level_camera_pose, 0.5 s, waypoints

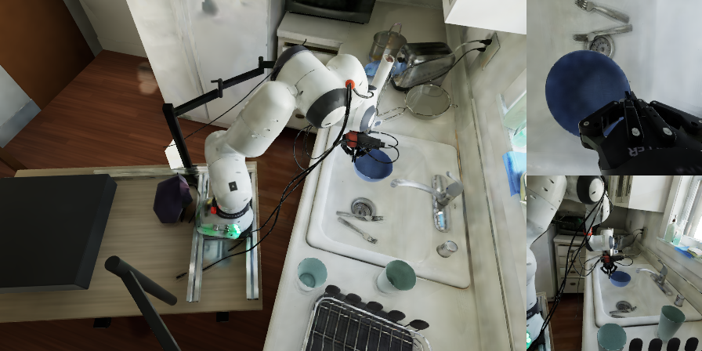R 402 1002 736, 9 97 -22, -94 15 30, 5. Camera 981, 0 84 54, 100 0 0
R600750434509597478406515530005

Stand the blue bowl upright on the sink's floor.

R607775435509598481406514530000
